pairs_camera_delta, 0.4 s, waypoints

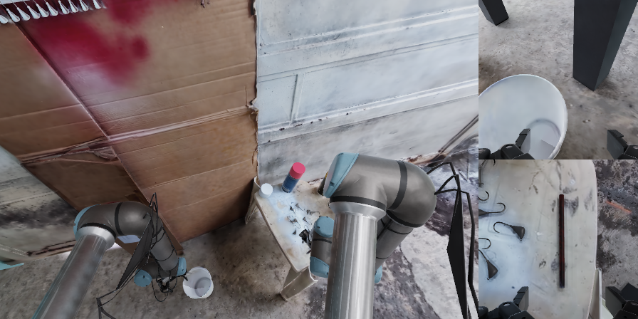R 330 417 1093, 7 59 81, 57 64 -51, 88. L -320 677 1280, 43 80 42, -81 55 -22, 88. Camera 1663, -6 -56 -82

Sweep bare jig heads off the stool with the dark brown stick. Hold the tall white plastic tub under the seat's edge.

R: position x=-1 y=+12 z=+22 rotation rx=+0.0 ry=-0.1 rz=-0.1 grip=-62 | L: position x=+16 y=+23 z=+12 rotation rx=-0.2 ry=+0.2 rz=-0.1 grip=-44
